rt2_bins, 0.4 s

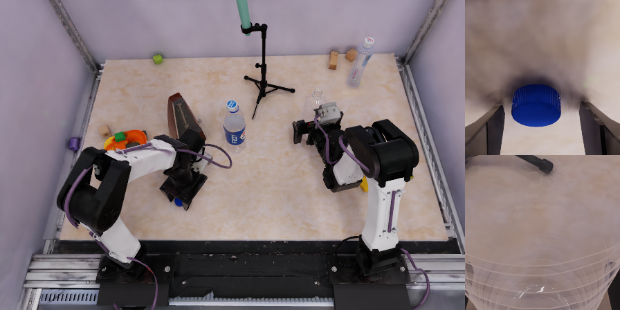R 449 -194 58, 97 24 -9, 24 -97 0, 87. L 198 203 13, -1 0 -100, -50 -87 0, 49. Camera -168 4 952, 48 4 -87, 1 -100 -4

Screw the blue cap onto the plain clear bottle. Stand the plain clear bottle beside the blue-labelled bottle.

0 128 127 128 128 128 128 0 128 128 128 128 128 128 112
